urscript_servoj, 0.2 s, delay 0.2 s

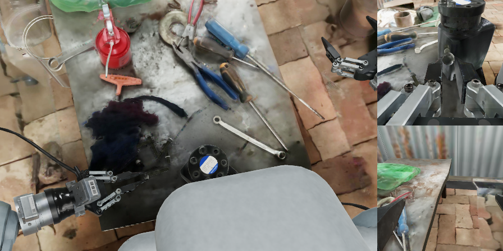R joints -99 63 71 134 40 -33 -25, 421 -325 230, 93 27 -25, 27 -96 0, 101. L joints 113 -41 -53 -124 -33 -7 65, 215 118 126, 18 -95 -27, -98 -18 -3, 14. Camera 60 51 1072, 25 -5 -97, -18 -98 0
servoj([-1.7320, 1.0914, 1.2322, 2.3451, 0.7004, -0.5700, -0.4289]) # right
rq_move(0) # right
servoj([1.9758, -0.7178, -0.9279, -2.1679, -0.5808, -0.1308, 1.1303]) # left
rq_move(221) # left

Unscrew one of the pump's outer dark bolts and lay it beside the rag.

servoj([1.7689, -0.8032, -0.6042, -1.8216, -0.5743, -0.4117, 1.2082]) # left
rq_move(255) # left
